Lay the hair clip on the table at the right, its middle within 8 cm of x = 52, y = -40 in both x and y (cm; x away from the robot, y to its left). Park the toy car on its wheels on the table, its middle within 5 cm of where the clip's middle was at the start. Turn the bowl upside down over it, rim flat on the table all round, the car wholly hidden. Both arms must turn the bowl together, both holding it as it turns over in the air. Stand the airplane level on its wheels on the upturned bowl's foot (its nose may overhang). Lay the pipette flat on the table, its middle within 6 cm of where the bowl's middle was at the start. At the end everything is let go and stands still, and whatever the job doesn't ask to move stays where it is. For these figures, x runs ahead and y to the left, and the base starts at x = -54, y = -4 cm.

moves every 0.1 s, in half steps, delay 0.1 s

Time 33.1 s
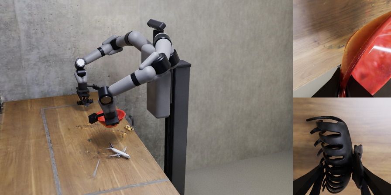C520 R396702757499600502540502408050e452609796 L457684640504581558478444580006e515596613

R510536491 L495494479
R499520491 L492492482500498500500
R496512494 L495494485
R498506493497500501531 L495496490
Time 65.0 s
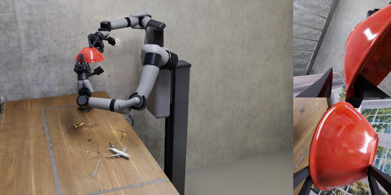C520 R423605711481554418488416447075e497571805 L415603685491421561517559579028e491651636

L500538478468490488500
L500540478466490487500
L500544472465490486511
L503544471467490485511
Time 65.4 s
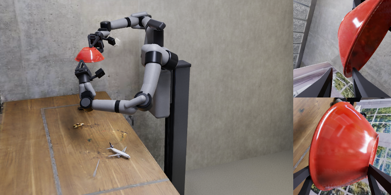C520 R423605711481554418488416448075e497571805 L415611680481436575517573566030e498646626

R492518499 L501546464471488480507
R484538496503500499490 L501548460475488475500
R480564496506500496490 L503544460479488477500
R481574493504500495490 L503538465483490478500
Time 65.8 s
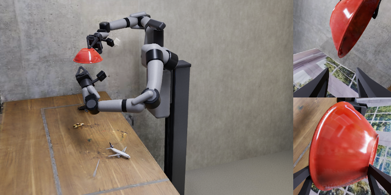C520 R421608711479553418488415448075e495572805 L415620673466454582523581554038e506639618

R481570495504500495490 L503530471486492482500
R481568495504500495490 L501530475486492482500
R481572495 L503528475488492480500
R483576495503500497490 L503530475488492480500
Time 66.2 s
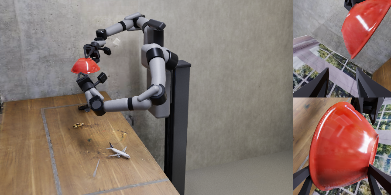C520 R416621710480555419486417447075e487573804 L415626667456466583530582549038e513632613

R493554497 L502520484490496487500e521486491
R491554496 L502520484492496488500
R487564495503500499490 L503522482491492484500
R484576496503502497490 L505540476490490477500
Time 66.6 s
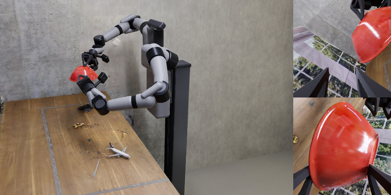C520 R412634709479556420485417446075e479575802 L415630662448477582537581545039e518627610

R495554496 L504526484493496484500
R494556498 L503522486492496486500
R490566498503500499490 L502526484491494484500
R487576499503502499490 L504530478488492480500
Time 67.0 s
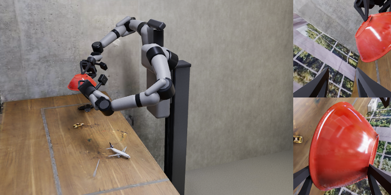C520 R410644709480557421483418445075e474578800 L416635659443486581543579544039e521624609

R499554497 L503520486492494486500
R499554497503500499490 L504518489492494486500
R494566498 L505524487492494482500
R492578499502502501490 L508528480490492481500
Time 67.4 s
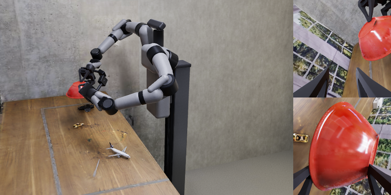C520 R406657709478558421483418445075e467583799 L416640655437498578550576542039e525618608

R501556498e477532499 L503518486492494488500
R503552497e478534500 L504518489492496486500
R501566498503502499490 L506524485492494482500
R497578501 L510528480491492479500
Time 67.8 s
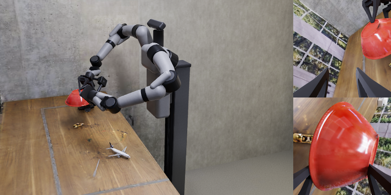C520 R405669709475558422481419445075e461589797 L417645652434508574555573541039e527614607

R504554495 L507518488494494487500
R506554496500500500490 L506518490494496487500
R501564498 L508524486492494482500
R501576498501502503490 L511528483491492479500
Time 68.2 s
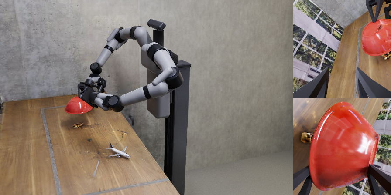C520 R404679709474558423481418445075e457595796 L418648649432517571560569541039e530610607

R507556498e489544502 L507516488492494486500
R509550493e490546503 L510520487491494484500
R510566495 L513530484490492477500
R507564503 L513526484492492482500
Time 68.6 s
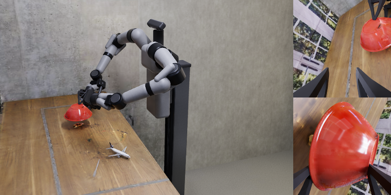C520 R403692710472558423481418445075e454605794 L420654645431532565566563541039e532605607

R510550495 L514526482491492479500
R508536490 L520536478489488472500
R502526490 L523538475486486469500
R501524496e504530506 L524538473486486471500
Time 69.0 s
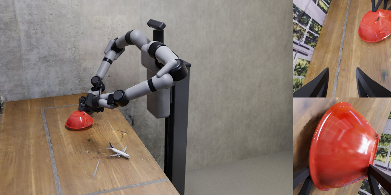C520 R403701710473558423481419445075e452612793 L423661641432548556573554543039e535601608

R506518496e506528511 L525536475488488471500
R515520500 L529538475488486470500
R518516503504498495514 L531536476488486470500
R511504498503498497512 L533536476488486470500
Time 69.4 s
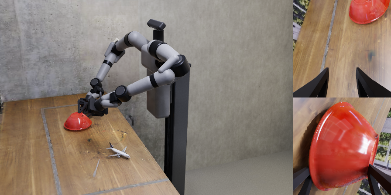C520 R402703709471557423481418447076e452615793 L427668636437564545577544546039e536597609

R511500500503498499509 L533534476488486470500
R511500504 L535536477491486469500
R513502516e512502518 L537534478490486470500
R515504527e517500522 L538534479490486470500
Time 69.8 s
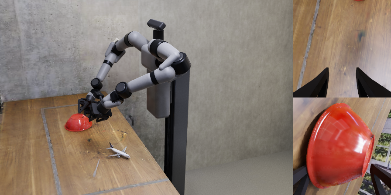C520 R402701709471556422482417447085e453615795 L435677629449581530580530553039e537595609

R524502542 L541532484490486470500
R530496548 L540532481490486470500
R529470546 L537530489492488471500
R525454546505496498500 L535528488493488474500
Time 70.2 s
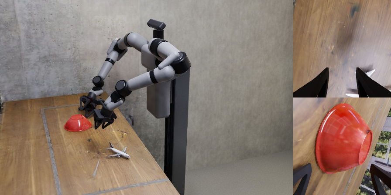C520 R405700716472557423481418446085e456611798 L442683624463591520578519559039e537594610

R516454536 L526518493495492481500
R512460546514500497500 L526518495496492483500
R523468556521500491500 L526518493494492483500
R526468566525498491500 L530522490495492481500
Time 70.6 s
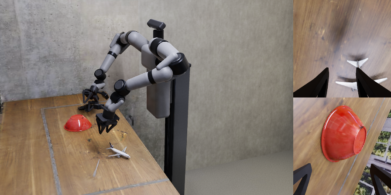C520 R410691726475563427479423440085e462600802 L449688621476596512575511565039e535595609

R512478546519500497500 L517512496496496488500
R517478543519500495500 L517514494496494488500
R528476550523498490500 L527518487494490483500
R525468561525498491500 L531522486495490481500
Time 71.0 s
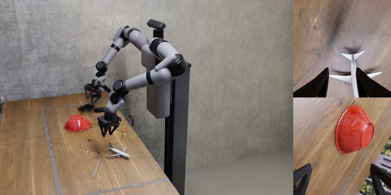C520 R413686736478574436476432430085e469590804 L453691619485599507572506569039e533597609

R513476548519500497500 L520514493496494488500
R517484534515500495500 L516510493495494490500
R520488531514498492500 L516510493495494490500
R519484529513498494500 L516510493497496490500
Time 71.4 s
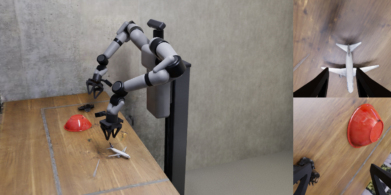C520 R415682744480581444474441424085e475584805 L456694617492600503569503572039e531598609

R512486530512500496500 L514508497499496491500
R514490520510500495500 L513506494498496493500
R513494516508498495500 L510504497498498495500
R512494513508498497500 L510504497498498493500
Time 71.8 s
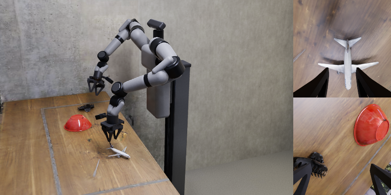C520 R416680749482584449472446421085e478581806 L458695616496600501568502574039e530599609

R509496514508500497500 L507504498498498493500
R509494514508500497500 L507504498
R511494515508498497500 L509504499500498496500
R509496510505498498500 L510504497
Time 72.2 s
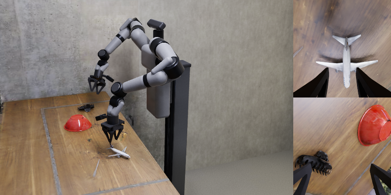C520 R417679752483586452471449419085e480579806 L459695616498600500567501574039e530600609

R507500505 L507502498
R508502501 L504502500
R508500501 L504502500
R506500500 L504502500
